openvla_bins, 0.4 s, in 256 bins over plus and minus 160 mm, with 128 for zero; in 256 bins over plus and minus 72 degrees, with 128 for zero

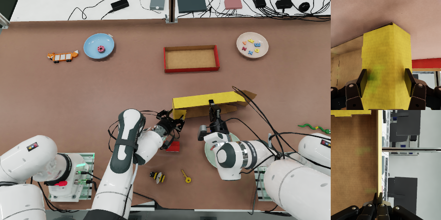R 224 -38 835, -11 -87 47, -4 -47 -88, 4. L 60 19 896, 48 -47 74, -84 -49 24, 61. Camera 938, -2 -33 -94

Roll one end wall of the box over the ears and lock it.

128 128 128 128 128 128 0 128 124 130 127 123 116 144
